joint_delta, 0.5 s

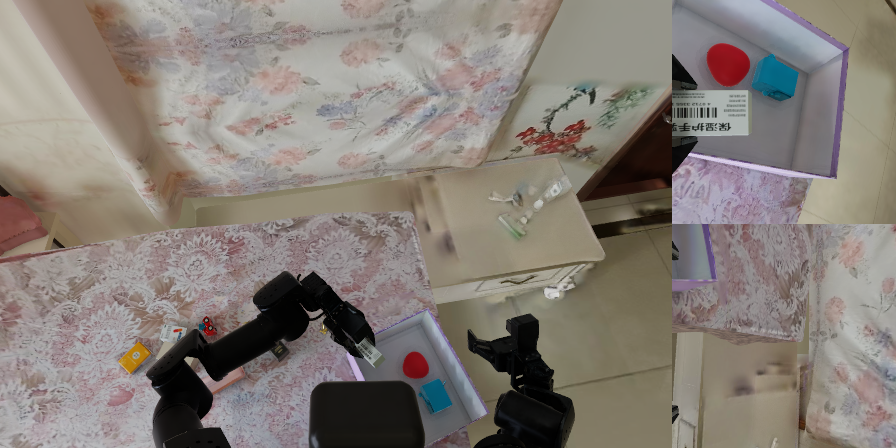R joints 23 -8 -25 -151 13 72 51, 348 -334 235, 77 22 -60, 25 -97 -4, 94. L joints -37 28 -57 -106 -7 12 -87, 311 -39 203, -40 -51 -76, -67 73 -13, 31. Camera 24 41 1359, 47 -1 -88, 0 -100 1

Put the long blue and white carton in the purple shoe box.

R500500500500500500500501 L314435294489492572498486
